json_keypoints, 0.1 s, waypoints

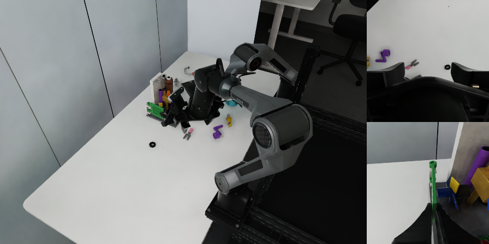R 423 32 55, 87 -6 -49, -6 -100 0, 4. L 185 189 237, 22 -13 -97, 53 85 0, 77. Camera -106 758 851, 37 -63 -69, -86 -51 0
{"right": {"points": [318.4, 38.9, 114.1, 423.5, 44.2, 55.2, 422.0, 20.3, 55.3]}, "left": {"points": [159.1, 204.7, 353.2, 210.8, 229.8, 237.3, 159.4, 147.7, 237.0]}}

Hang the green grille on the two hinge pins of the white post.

{"right": {"points": [319.0, 38.9, 107.5, 424.4, 42.2, 49.3, 423.1, 22.3, 49.4]}, "left": {"points": [158.8, 204.5, 353.5, 210.6, 230.2, 237.6, 159.4, 147.0, 237.4]}}
